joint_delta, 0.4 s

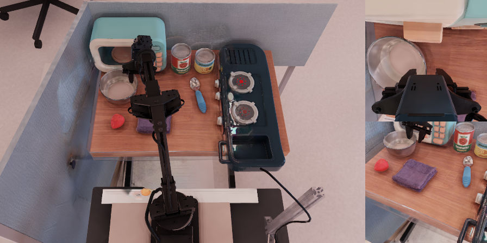R joints 11 35 -17 12 71 2, 409 109 71, 0 18 -98, 8 -98 -18, 30. Camera -199 -7 891, 49 -2 -87, -1 -100 2

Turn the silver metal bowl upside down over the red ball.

R512523528505450490499
